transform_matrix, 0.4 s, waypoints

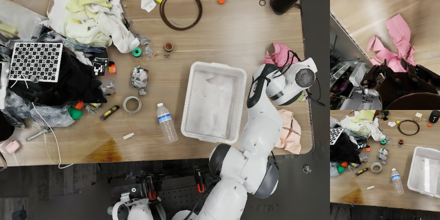R 665 -527 75, 28 -22 -93, 39 92 -10, 55. Camera 404 61 1352, 10 -1 -100, -9 -100 0
matrix: -0.877 0.388 0.284 0.665 0.334 0.916 -0.220 -0.527 -0.345 -0.098 -0.933 0.075; gripper: 0.055

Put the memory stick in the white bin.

matrix: -0.866 0.432 0.251 0.646 0.389 0.898 -0.205 -0.470 -0.314 -0.080 -0.946 0.142; gripper: 0.060
